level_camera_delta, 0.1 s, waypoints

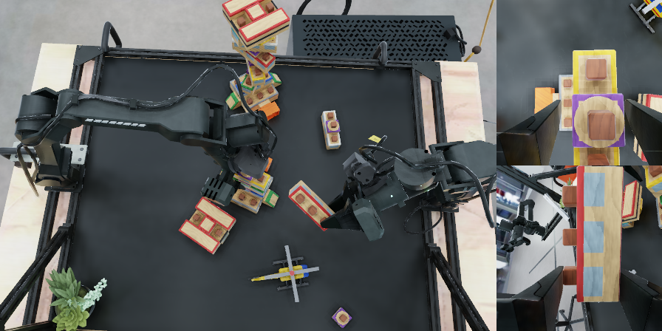R 146 721 109, -84 43 -33, 17 79 59, 43. L -5 814 218, 38 91 -19, -44 0 -90, 57. Camera 959, 0 96 28, 100 0 0

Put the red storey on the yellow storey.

R460520490500499500457 L499500501499500499502
